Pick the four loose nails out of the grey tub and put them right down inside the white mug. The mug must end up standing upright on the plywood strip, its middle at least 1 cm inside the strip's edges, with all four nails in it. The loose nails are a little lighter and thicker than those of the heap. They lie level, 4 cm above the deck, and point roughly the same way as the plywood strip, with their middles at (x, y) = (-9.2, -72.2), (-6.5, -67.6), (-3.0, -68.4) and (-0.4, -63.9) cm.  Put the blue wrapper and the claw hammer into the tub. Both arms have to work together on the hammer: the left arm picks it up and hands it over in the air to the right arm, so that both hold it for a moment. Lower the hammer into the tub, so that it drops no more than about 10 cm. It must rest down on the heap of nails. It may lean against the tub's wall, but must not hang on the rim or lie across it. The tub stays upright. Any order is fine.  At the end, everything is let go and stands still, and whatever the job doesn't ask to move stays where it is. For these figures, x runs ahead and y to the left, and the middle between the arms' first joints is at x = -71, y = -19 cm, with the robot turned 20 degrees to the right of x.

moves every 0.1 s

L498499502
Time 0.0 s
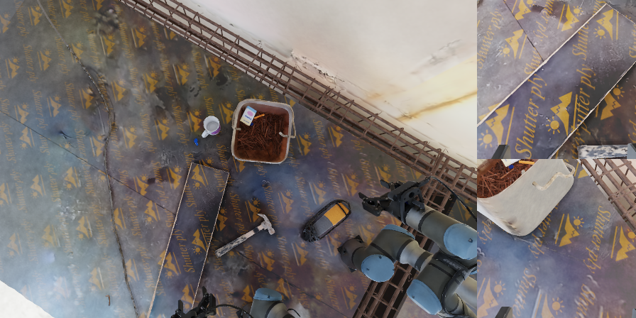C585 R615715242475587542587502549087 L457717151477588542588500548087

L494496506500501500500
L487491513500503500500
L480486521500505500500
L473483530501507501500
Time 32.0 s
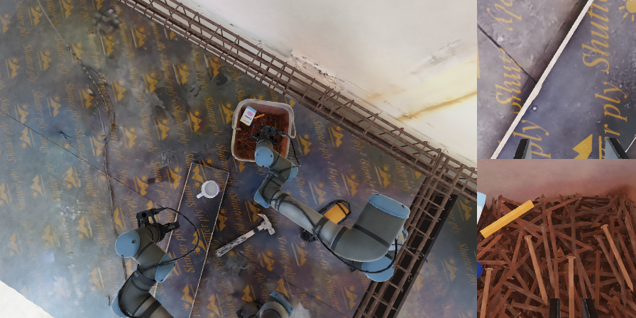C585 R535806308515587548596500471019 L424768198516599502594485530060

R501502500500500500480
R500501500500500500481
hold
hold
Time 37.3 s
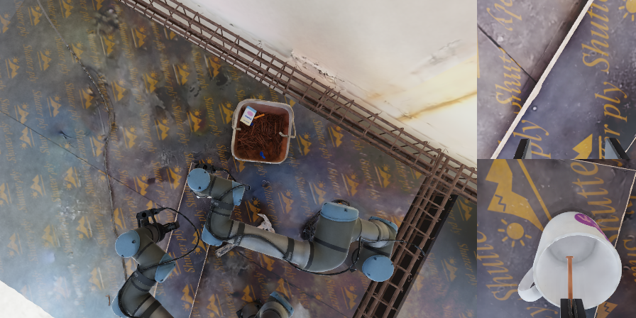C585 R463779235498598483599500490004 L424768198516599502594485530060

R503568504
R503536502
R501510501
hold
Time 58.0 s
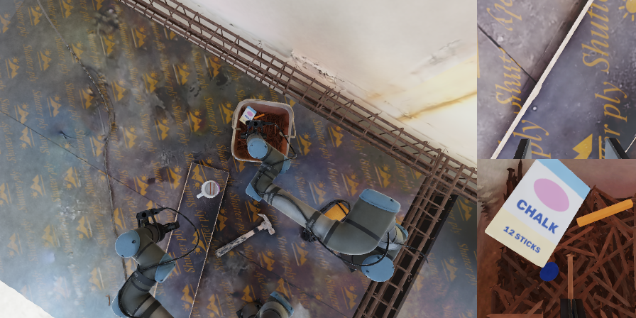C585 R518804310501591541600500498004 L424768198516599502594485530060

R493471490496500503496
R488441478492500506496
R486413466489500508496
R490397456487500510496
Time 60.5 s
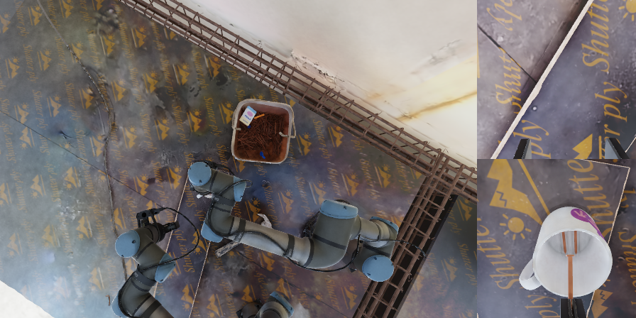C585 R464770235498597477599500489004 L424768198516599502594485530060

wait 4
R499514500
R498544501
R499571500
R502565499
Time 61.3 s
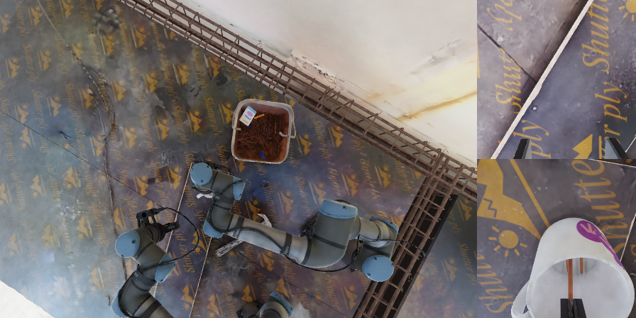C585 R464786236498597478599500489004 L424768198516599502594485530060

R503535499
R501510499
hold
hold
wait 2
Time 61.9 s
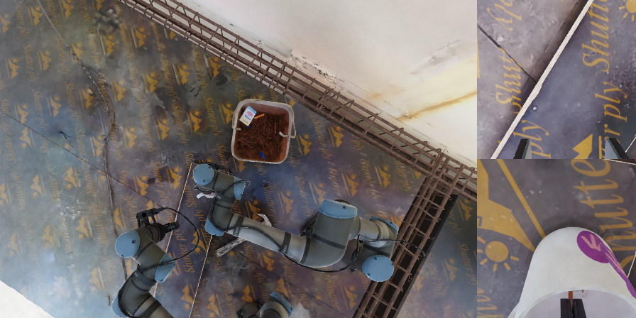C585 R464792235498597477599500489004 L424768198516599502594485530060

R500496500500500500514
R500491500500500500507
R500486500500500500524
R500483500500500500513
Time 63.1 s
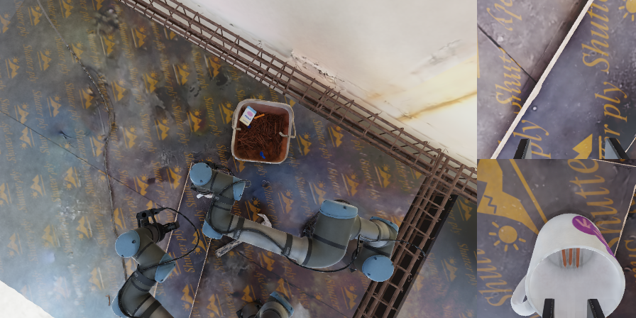C585 R464780235498597477599499489028 L424768198516599502594485530060

R500496500
R500497500
R500498500
hold
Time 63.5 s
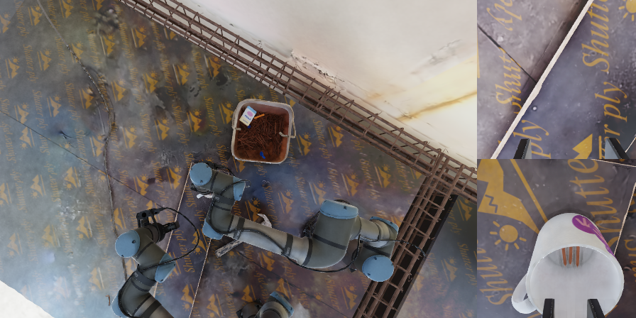C585 R464779235498597477599499489028 L424768198516599502594485530060

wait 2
R510492513504501500500
R536475544511506497500
R570454579521511494500
R595440597526515492500
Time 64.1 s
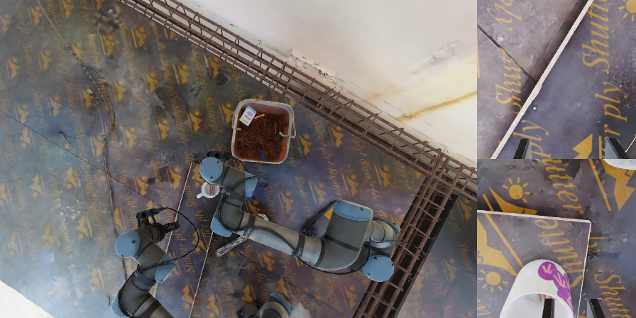C585 R480768253501600494598497480028 L424768198516599502594485530060

R598439588525514492500
R573455561517511494500
R536479528508505497500
R509496507
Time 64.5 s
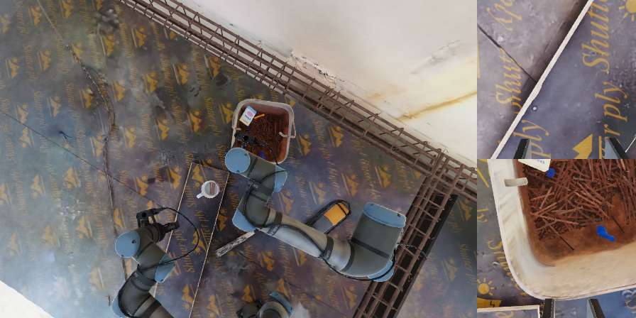C585 R503753273508599514595496468028 L424768198516599502594485530060

hold
hold
hold
R504508506501501499500
R515526523505503497500
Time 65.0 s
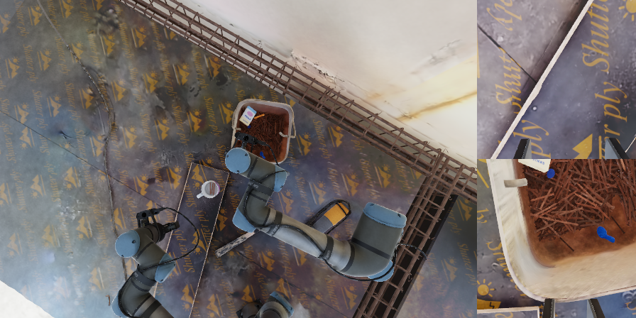C585 R504755275509598515595496468028 L424768198516599502594485530060

R531550545509506495500
R549569561513508493500
R564578566515510491500
R574577562516511490500
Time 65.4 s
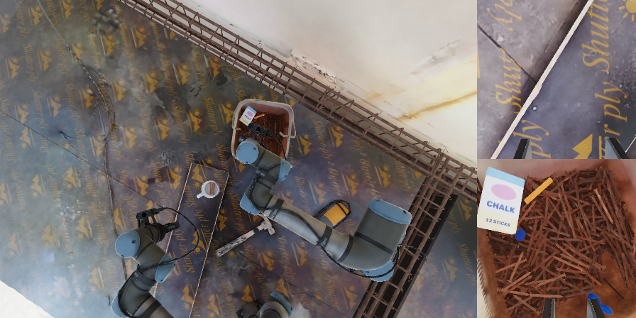C585 R519775293518595527591495459028 L424768198516599502594485530060

R576569552514510491500
R567554537512508493500
R547535522507505495500
R522516509503502497500
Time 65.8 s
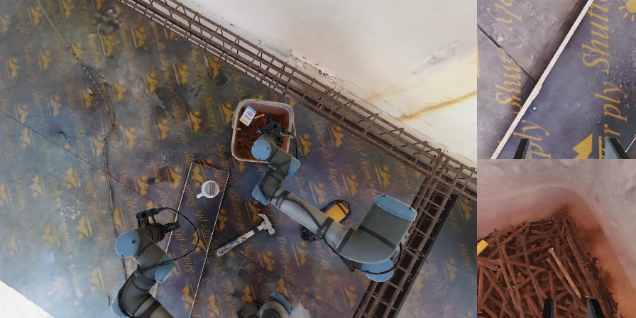C585 R544796308531587539585493448028 L424768198516599502594485530060

R506506503
R501503500
R501503500
R501502500
R501502500
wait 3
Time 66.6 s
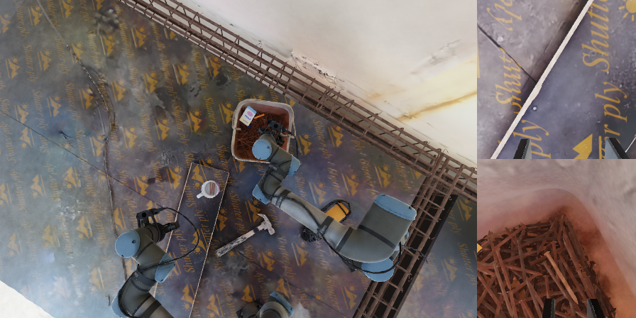C585 R545797308531586539585493449028 L424768198516599502594485530060

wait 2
R503509504
R509526512
R512532515
R508521509
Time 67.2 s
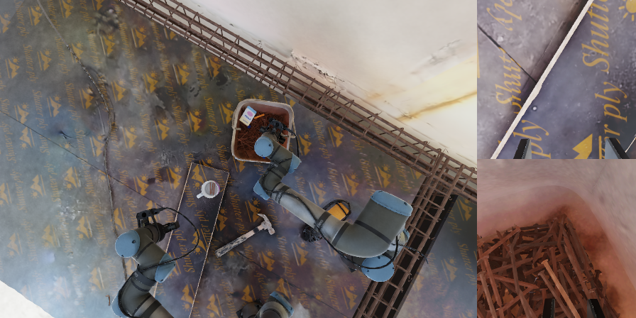C585 R548805312531586539585492448028 L424768198516599502594485530060

R503506502
hold
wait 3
R500500501
R500502502
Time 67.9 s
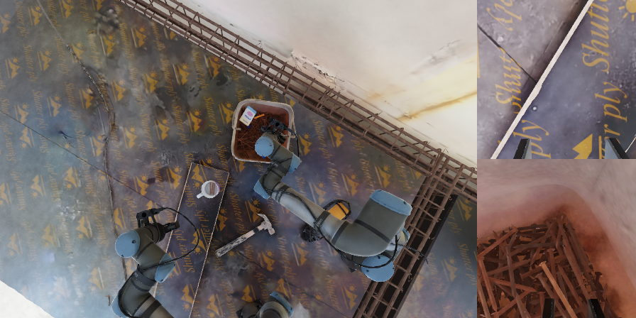C585 R548806312531586539585492449028 L424768198516599502594485530060

R501503502
R501503502
R501501501500500500472
R500501500500500500472
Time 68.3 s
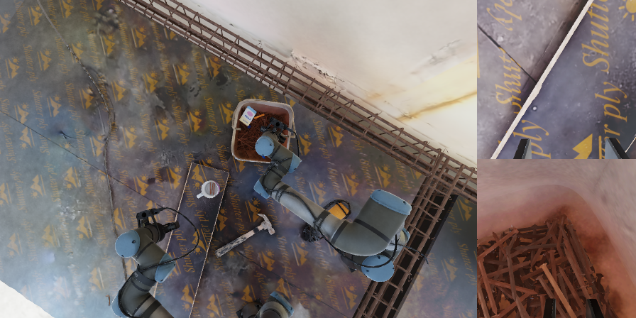C585 R549806313531586539585493449018 L424768198516599502594485530060

R500501500500500500473
R500501500500500500490
R501502499
R501502499
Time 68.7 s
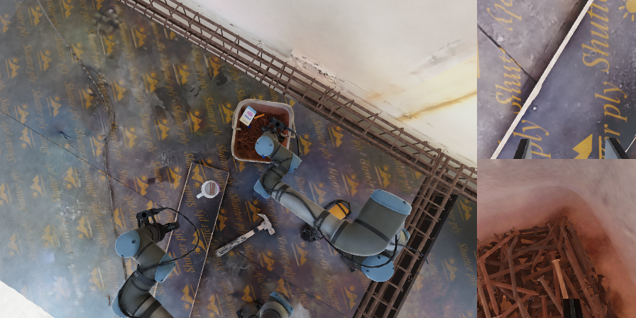C585 R548806313531586540585493448000 L424768198516599502594485530060

R501502499
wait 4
R500496498
R499490498
R499491498
R498493500
R498497500
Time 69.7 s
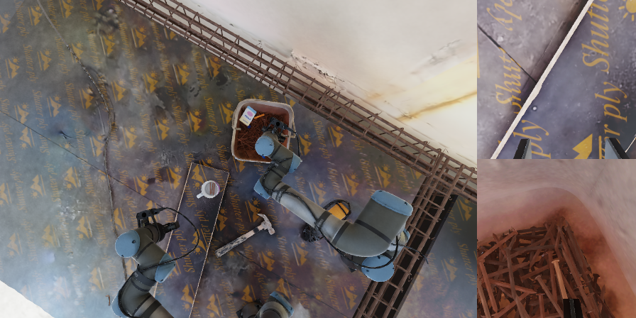C585 R549805312532586539585492449000 L424768198516599502594485530060

R499497500
R499497500
R499497500
R499498500
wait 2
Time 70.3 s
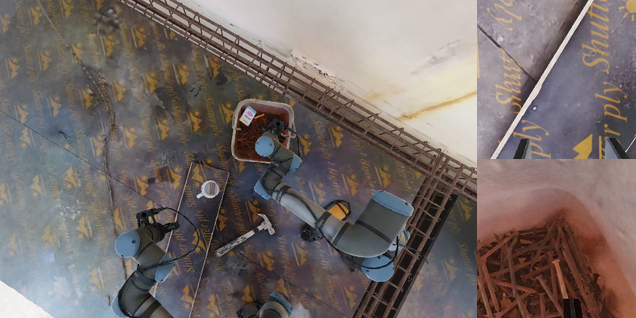C585 R548804312531587539585493449000 L424768198516599502594485530060

R497495498500500500528
R495490495500500500528
R494487492500500500526
R494486492500500500514
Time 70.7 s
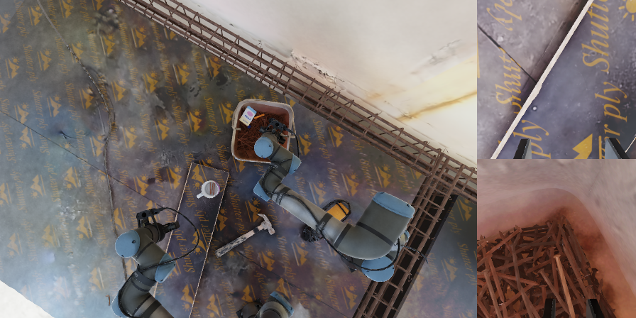C585 R547801310531586539585493449027 L424768198516599502594485530060

R494486492
R494488494
R497493496
R499497499
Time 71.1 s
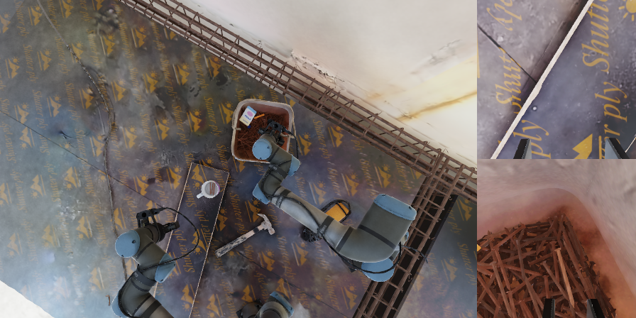C585 R545797308531586539585493449027 L424768198516599502594485530060

hold
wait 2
R499500500
R498500500500501500500
R498500500
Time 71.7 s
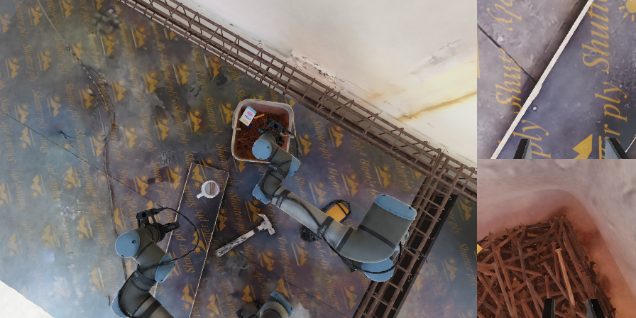C585 R545796308531586539585493448027 L424768198516599502594485530060

R499502499
R499502499
R500502500
hold
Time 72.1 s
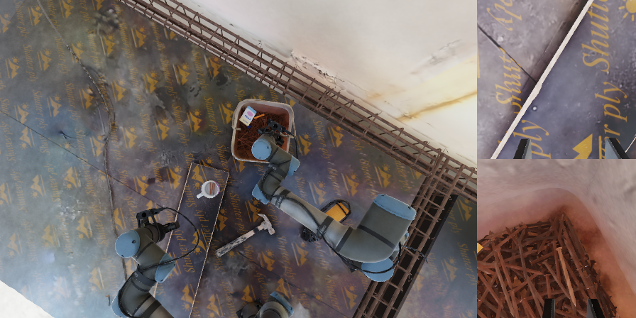C585 R545797308531586539585493448027 L424768198516599502594485530060

hold
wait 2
R502505502500501500495
R503510504500500500495
R504512506500500500495
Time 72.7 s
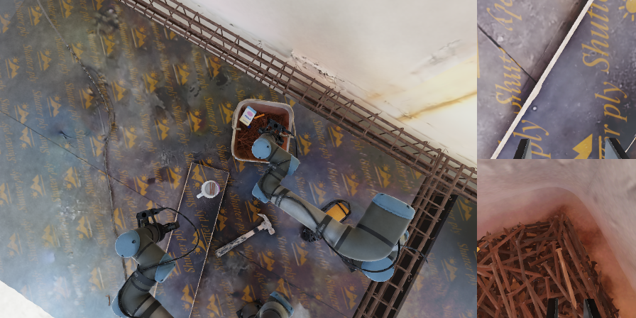C585 R545799309532586539585493447022 L424768198516599502594485530060

R504511505
R504510504
R503510503
R504509503
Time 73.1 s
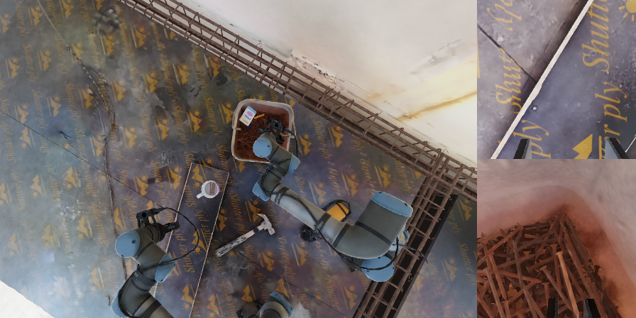C585 R546802311532587539585493448022 L424768198516599502594485530060

R503508503
R503507503
R502507503
R503506503
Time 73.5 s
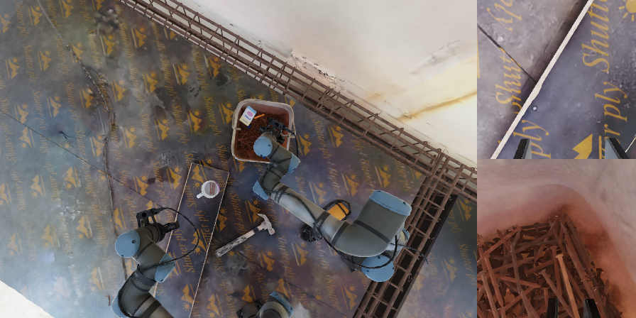C585 R547805312532587539585493448022 L424768198516599502594485530060

R503505502
R502504501
R502504501
R502504502
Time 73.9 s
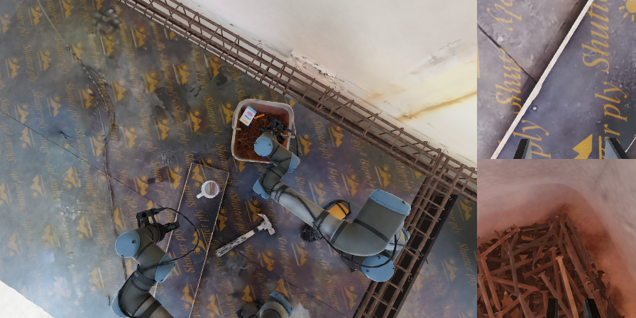C585 R548806312532587539585493448022 L424768198516599502594485530060

R502503501
R501502500500500500477
R500501500501500500477
R500500500501500500478
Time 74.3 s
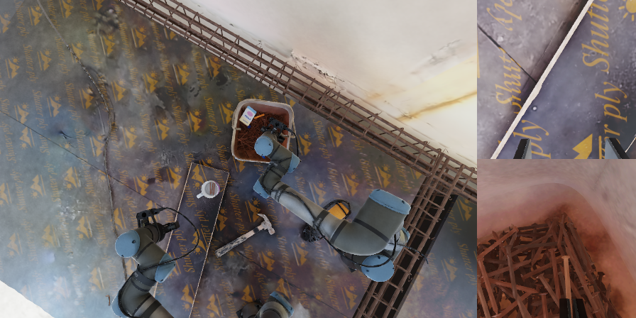C585 R548807313532586539585493448005 L424768198516599502594485530060

R500500500500500500494
hold
hold
hold
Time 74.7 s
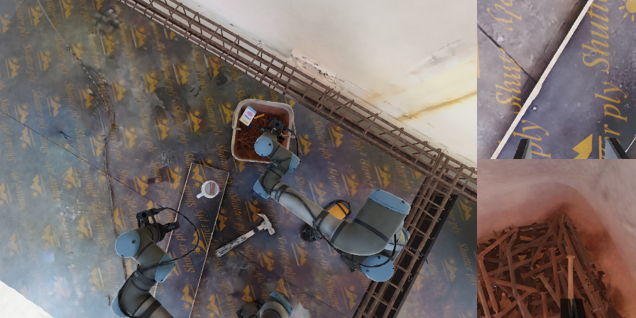C585 R548807312532587539585493448004 L424768198516599502594485530060

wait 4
R500494500
R499488499
R499489499
R498494499
R499498499
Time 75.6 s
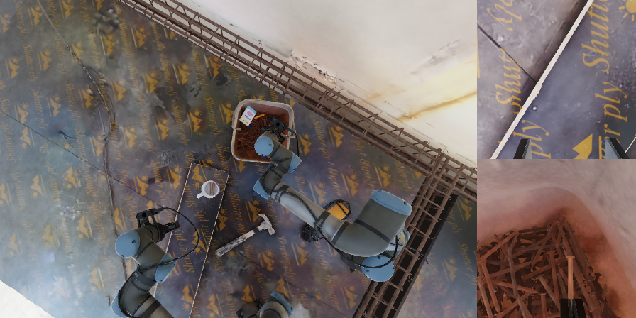C585 R548804312532586539585493448004 L424768198516599502594485530060

R499498499
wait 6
R485490495499499502496
R447462478496495506496
R403423452491491512496
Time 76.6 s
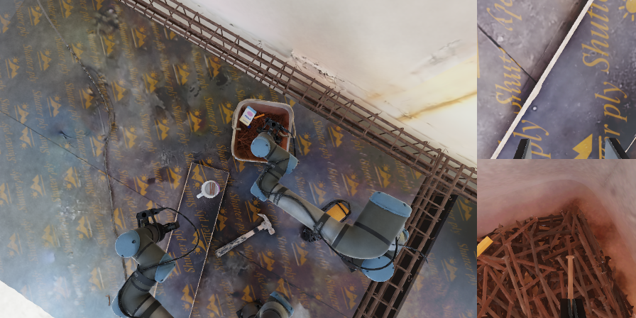C585 R542800310529588538586494449004 L424768198516599502594485530060

R425437461493492509496
R422423445491491511496
R421408426489489511495
R432419435490491510495
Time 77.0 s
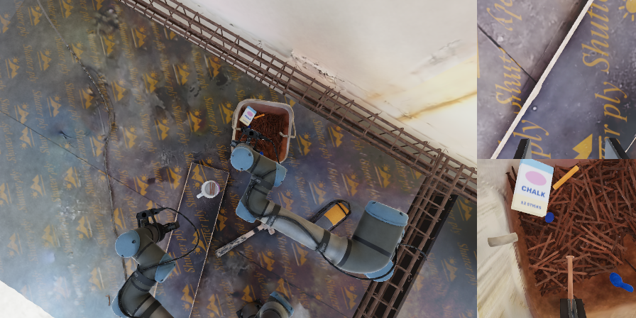C585 R509769288511595529592501461004 L424768198516599502594485530060

R455433442492492508495
R472454457494494505495
R477461465495495504495
R495491492
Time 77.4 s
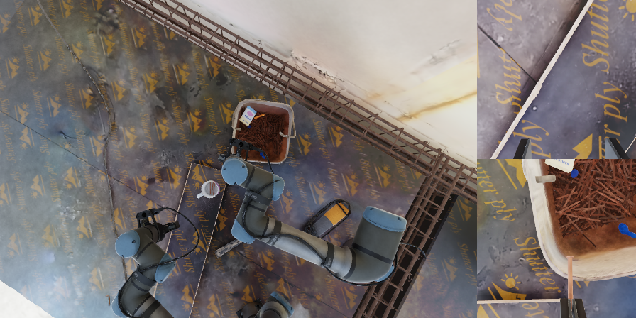C585 R496749270501598521595506469004 L424768198516599502594485530060

hold
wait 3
R490507491497498501495
R466524466489493501495
R438542434479487501495
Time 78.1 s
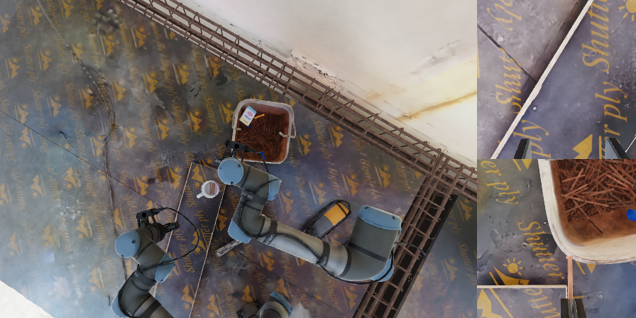C585 R488754263499599513596504473004 L424768198516599502594485530060

R425553412473484501495
R433549412474485501495
R456534436481490501495
R480515469491495500495
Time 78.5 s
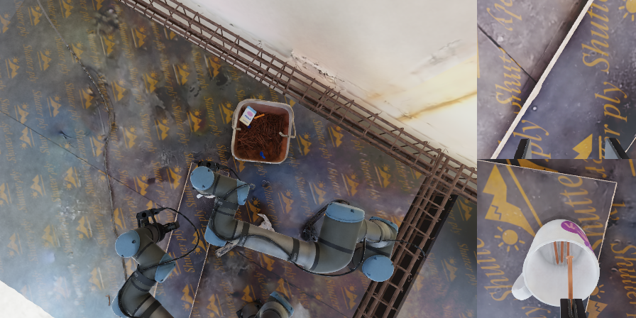C585 R467769236498599484599500489004 L424768198516599502594485530060

R495504492
hold
hold
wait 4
R499514500
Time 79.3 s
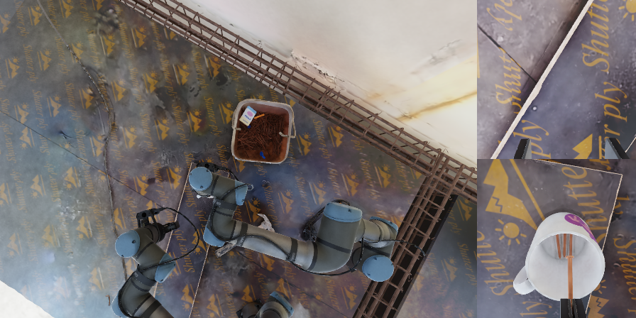C585 R466770235499598483599500489004 L424768198516599502594485530060

R498544500
R499570500
R502565500
R502534500
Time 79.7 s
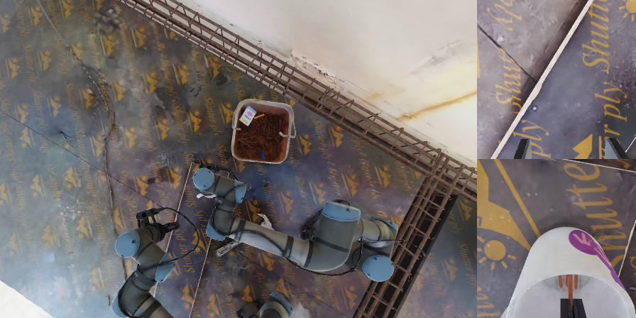C585 R466790235499598483599500490004 L424768198516599502594485530060

R501510500
hold
hold
hold
R500496500500500500514
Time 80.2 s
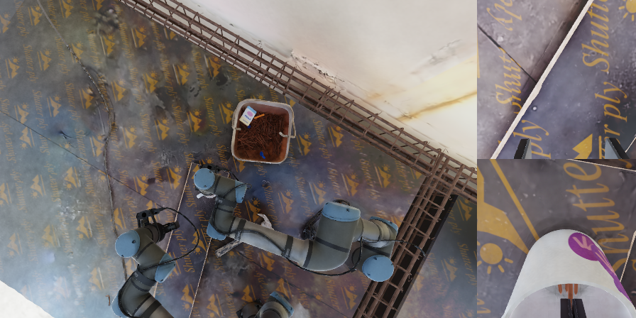C585 R466792235499598483599500490004 L424768198516599502594485530060

R500492500500500500507
R500486500500500500516
R500483500500500501505
R500480500500500501508
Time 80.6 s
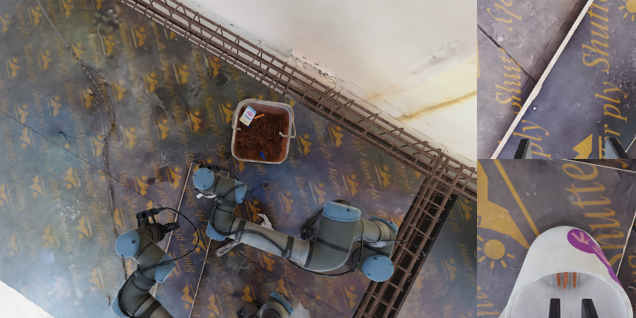C585 R466789235499598483599499490019 L424768198516599502594485530060

R500480500
R500480501
R500480501
R500480501
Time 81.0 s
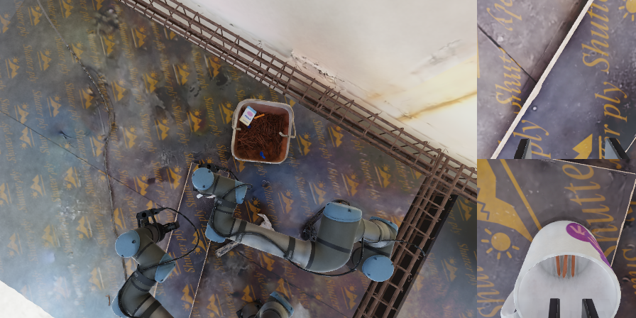C585 R466782235499598483599500490020 L424768198516599502594485530060

R500484500
R500484500500500500536
R500483500500500500536
R500481500500500500535
